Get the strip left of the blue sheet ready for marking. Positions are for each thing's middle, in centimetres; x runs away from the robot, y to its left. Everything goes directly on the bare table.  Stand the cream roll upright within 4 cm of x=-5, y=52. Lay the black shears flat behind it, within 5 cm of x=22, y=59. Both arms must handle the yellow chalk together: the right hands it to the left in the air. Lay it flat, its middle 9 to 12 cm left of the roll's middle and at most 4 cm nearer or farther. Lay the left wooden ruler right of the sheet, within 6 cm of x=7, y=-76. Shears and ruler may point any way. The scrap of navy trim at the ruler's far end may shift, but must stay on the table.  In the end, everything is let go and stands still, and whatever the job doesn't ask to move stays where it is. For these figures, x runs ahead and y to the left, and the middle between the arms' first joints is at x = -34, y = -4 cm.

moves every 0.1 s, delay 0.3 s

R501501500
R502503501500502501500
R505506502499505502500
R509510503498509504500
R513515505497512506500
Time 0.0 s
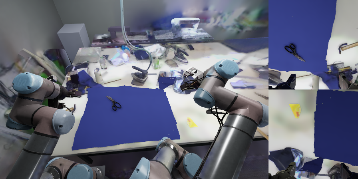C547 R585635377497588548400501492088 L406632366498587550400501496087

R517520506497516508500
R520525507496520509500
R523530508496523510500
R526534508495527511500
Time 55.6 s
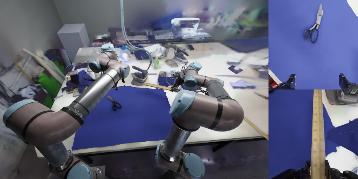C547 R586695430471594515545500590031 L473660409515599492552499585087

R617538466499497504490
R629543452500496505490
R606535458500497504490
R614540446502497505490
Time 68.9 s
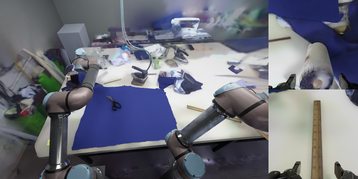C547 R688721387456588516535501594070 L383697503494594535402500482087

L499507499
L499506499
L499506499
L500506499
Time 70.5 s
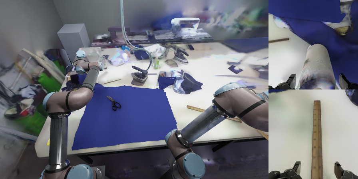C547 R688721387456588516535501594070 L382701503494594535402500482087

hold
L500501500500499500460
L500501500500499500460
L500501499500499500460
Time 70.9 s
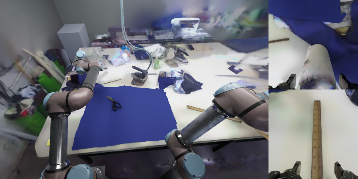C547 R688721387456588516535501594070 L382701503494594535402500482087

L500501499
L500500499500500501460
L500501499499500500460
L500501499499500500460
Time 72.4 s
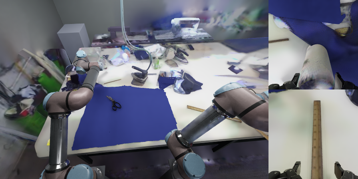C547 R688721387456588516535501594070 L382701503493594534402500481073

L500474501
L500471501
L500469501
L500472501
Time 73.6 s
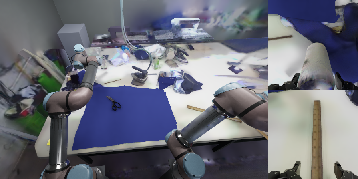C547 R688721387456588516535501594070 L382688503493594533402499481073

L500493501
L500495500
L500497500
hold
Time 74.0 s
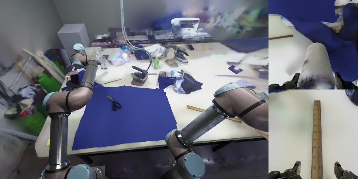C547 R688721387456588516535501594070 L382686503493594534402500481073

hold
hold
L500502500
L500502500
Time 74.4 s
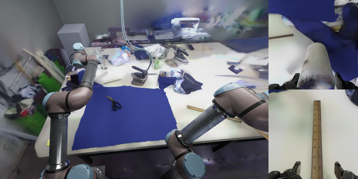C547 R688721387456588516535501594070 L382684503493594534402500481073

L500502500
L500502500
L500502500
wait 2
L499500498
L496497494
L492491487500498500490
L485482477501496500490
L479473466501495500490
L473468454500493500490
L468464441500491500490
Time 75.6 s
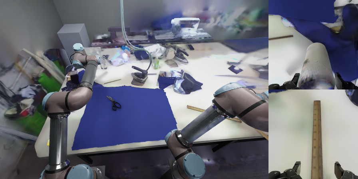C547 R688721387456588516535501594070 L382685502493594534402500481073

L464461428500490500490
L461461415500489500490
L459462402500488500490
L459465390500487500490
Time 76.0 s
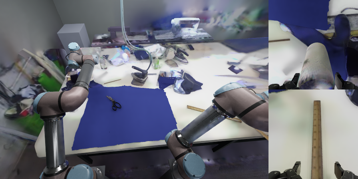C547 R688721387456588516535501594070 L376678492491594534403500476073

L460471378500486501490
L470479403500489501490
L472485395501488501490
L474492386501488500490
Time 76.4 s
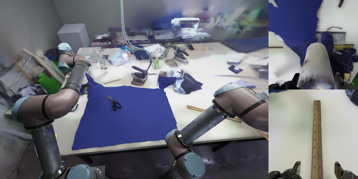C547 R688721387456588516535501594070 L368669469488594532406500467073

L474498370501487500490
L479500394500489500490
L481507386500489500490
L484515380500488500490
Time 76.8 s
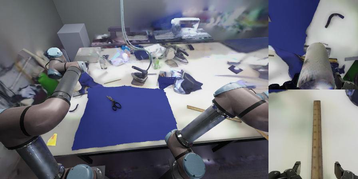C547 R688721387456588516535501594070 L361665443485594531410499457073

L485524367500487500490
L489521393500490500490
L491528389500489500490
L494534388501489501490
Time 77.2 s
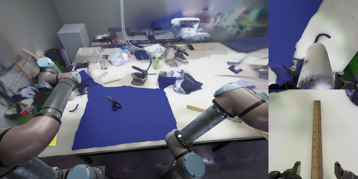C547 R688721387456588516535501594070 L358666415482594529414500449073

L495542382501489501490
L497548380501488501490
L499552384501489500490
L501552394500489500490
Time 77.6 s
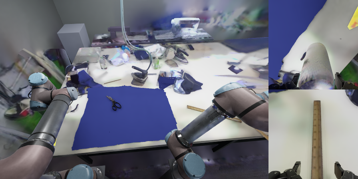C547 R688721387456588516535501594070 L356673387479594528419500441073

L502550406500491500490
L503545421500492500490
L503538437500494500490
L502528455500495500490
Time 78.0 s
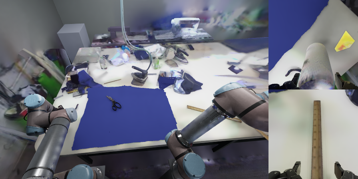C547 R688721387456588516535501594070 L357685359477594526425500434073

L501518472500497500490
L500510484
L500505492
L500502496
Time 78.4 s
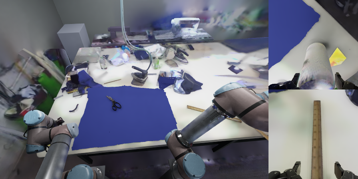C547 R688721387456588516535501594070 L358694343475594525429500430073

hold
hold
hold
hold
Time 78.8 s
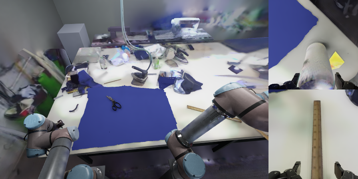C547 R688721387456588516535501594070 L358696340475594524430500429073

hold
L500501501
L500502501
L500503501
L500504500
L500505500
L500505500
L500505500
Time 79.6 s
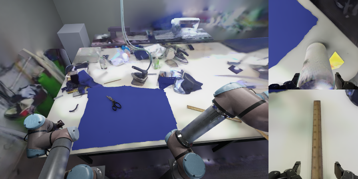C547 R688721387456588516535501594070 L358696340475594525430500429073

L500505500
L500505500
L500505500
L500505500
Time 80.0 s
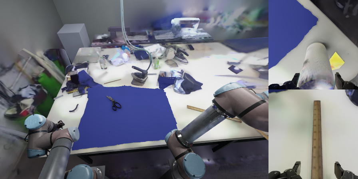C547 R688721387456588516535501594070 L358697340475594525430500429073

L500505500
L500505500
L500505499
L500503499
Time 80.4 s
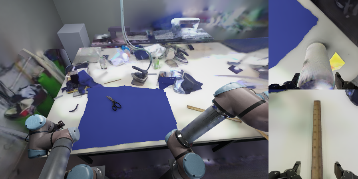C547 R688721387456588516535501594070 L358698340475594525430500429073

L500502499
hold
hold
hold
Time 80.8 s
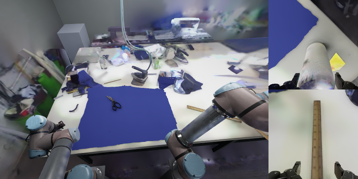C547 R688721387456588516535501594070 L358699340475594525430500429073

L500500500500500501515
L500500500500500501515
L500493501500500501515
L500487501500500500515
L500485501500500500515
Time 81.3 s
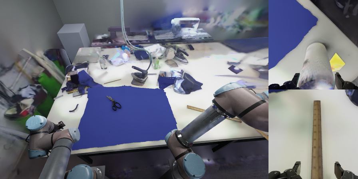C547 R688721387456588516535501594070 L358699340475594524430500429073

L500480501
L500478501
L500476500
L500475500
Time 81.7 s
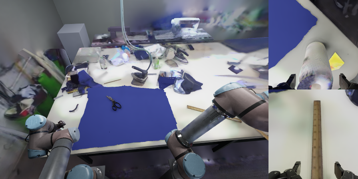C547 R688721387456588516535501594070 L358698340474594524430499429087

L500477500
L500477501
L500476501
L500480501
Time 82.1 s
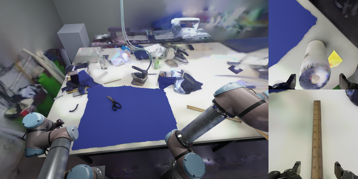C547 R688721387456588516535501594070 L358692340474594524430499429087

L501485500
L501491500
L500495500
L500497501
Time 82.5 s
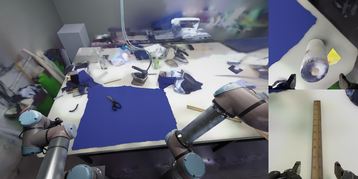C547 R688721387456588516535501594070 L358687340474594524430499429087

L500498501
hold
hold
hold
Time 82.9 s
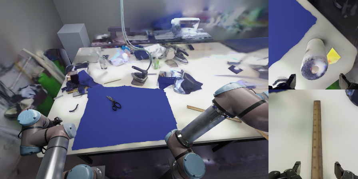C547 R688721387456588516535501594070 L358686340474593524430499429087

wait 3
L502500505
L507499518499501498500
L516498540498503496500
L528499566497505494500
L543502592495507492500
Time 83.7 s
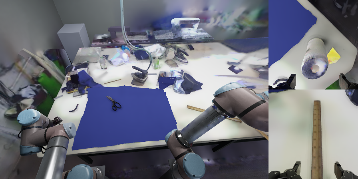C547 R688721387456588516535501594070 L358686340474594524430499429087

L561509614494508491500
L552509594495507493500
L568517606493507492500
L585528614492508492500
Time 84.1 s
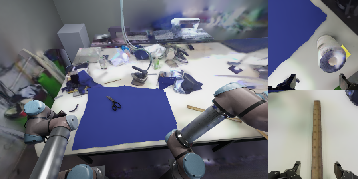C547 R688721387456588516535501594070 L362685351478595523428501431087

L572525592493506493500
L592537601492507493500
L571530572494505495500
L591542580492506495500
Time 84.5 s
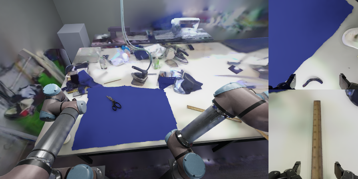C547 R688721387456588516535501594070 L378689380488597519423503436087

L608555583490507495500
L591547567492506496500
L604557566491506496500
L608563558491506497500
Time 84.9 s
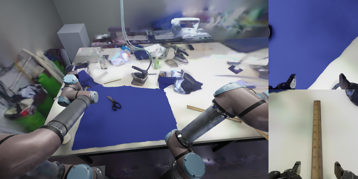C547 R688721387456588516535501594070 L397697402494599513420503440087

L587551544493505498500
L587554538493505498500
L578550529494504498500
L564542522495503499500
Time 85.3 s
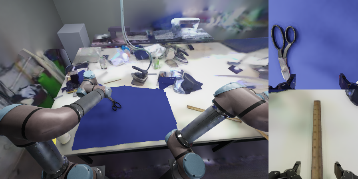C547 R688721387456588516535501594070 L420710419498600506417502444087

L546530514496502499500
L528518508
L515510504
L507505502
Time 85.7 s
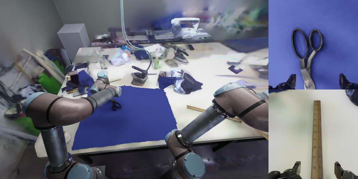C547 R688721387456588516535501594070 L439722428499600501415500447087

L504502501
L502501500
hold
hold
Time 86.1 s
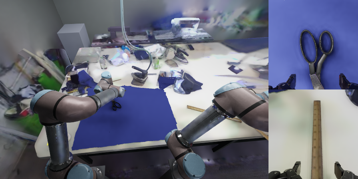C547 R688721387456588516535501594070 L444725430500600499415500447087

hold
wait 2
L499503500500500500464
L500506500500500500464
L500509500501500500464
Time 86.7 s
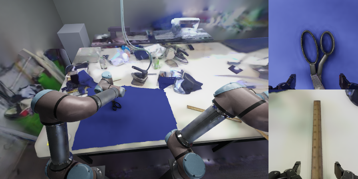C547 R688721387456588516535501594070 L444726430500600499415499447087

L500511500
L500511500500501500473
L499510500500501500489
L499509500
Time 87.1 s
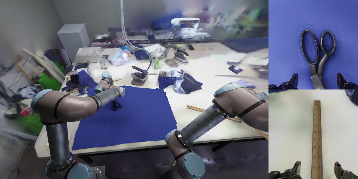C547 R688721387456588516535501594070 L444726430500600499415500447071

L499508500
L499507500
L499507500
L499507500
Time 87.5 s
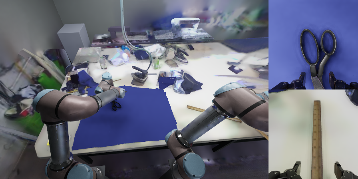C547 R688721387456588516535501594070 L445729430500600500415500448051

L499506500
L499506500
L499506499
L499505499
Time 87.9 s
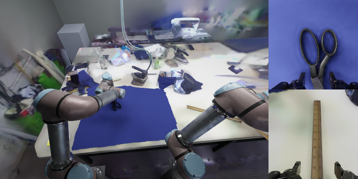C547 R688721387456588516535501594070 L445730430500600500415500448052

L499505499
L499505500
L499505500
L500505500
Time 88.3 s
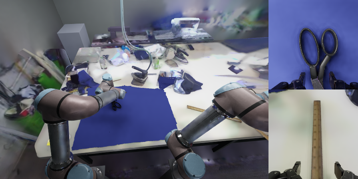C547 R688721387456588516535501594070 L445731430500600500415500448052

L499505500
L499505500
L499505500
L499504500
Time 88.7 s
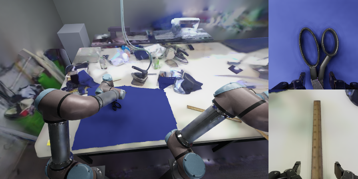C547 R688721387456588516535501594070 L445732430500600500415500448052

L499503499
L499502499
hold
hold
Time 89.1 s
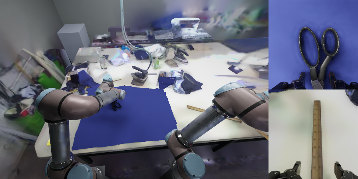C547 R688721387456588516535501594070 L445733430500600500415500448052

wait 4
L500500501500501500460
L500500501500501500460
L500500500500501500460
hold
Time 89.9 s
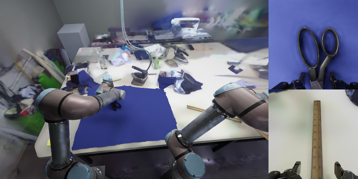C547 R688721387456588516535501594070 L444734430500600499415500448052

L501499501500500500460
L501499500500500500466
L501499500500500500466
L501499501500500500466
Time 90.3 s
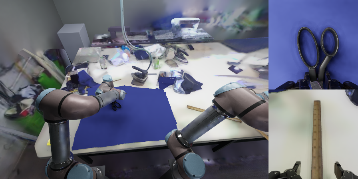C547 R688721387456588516535501594070 L444734430500600499414500449034

L501500501
L501500501
L500500500
hold
L500494500
L500488500
L500483500
L500478500
L500476500
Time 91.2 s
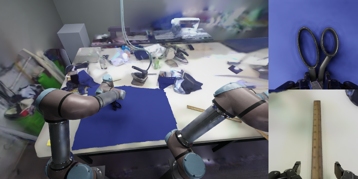C547 R688721387456588516535501594070 L444734430500600499414499449034

L500475500
L500474500
L500474500
L500473500
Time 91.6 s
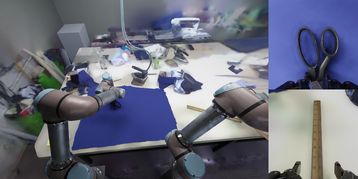C547 R688721387456588516535501594070 L444729430500600499414499449034

L500473500
L500477500
L500483501
L500489501
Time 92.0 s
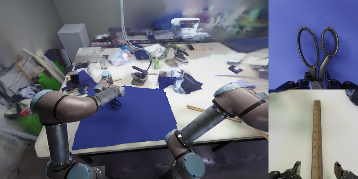C547 R688721387456588516535501594070 L444724430500600499414499449034

L500493501
L500496500
L500497500
L500498500
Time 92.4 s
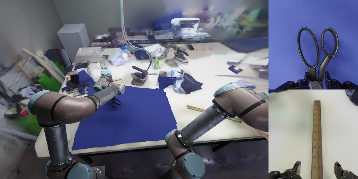C547 R688721387456588516535501594070 L444720430500600499414499449034

hold
hold
hold
hold
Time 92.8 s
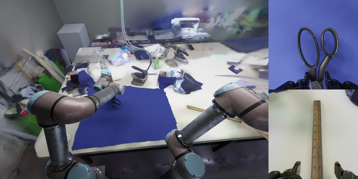C547 R688721387456588516535501594070 L444719430500600499414500449034

hold
L497501500
L490501501500502500490
L479501502500504500490
L465501503500506500490
L450501503500509500490
L436501503500512500490
L423501501500515500490
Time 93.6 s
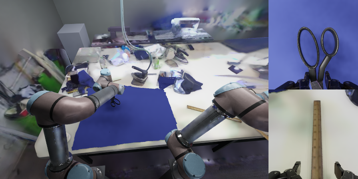C547 R688721387456588516535501594070 L443719430500600499413500450034

L411502499500517500490
L401502495500519500490
L393502490500520500490
L387502485500522500490
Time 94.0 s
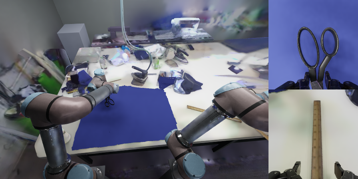C547 R688721387456588516535501594070 L429719430500600499409500458034

L383502479500523500490
L382502473500523500490
L382502468500523500490
L384502462500523500490
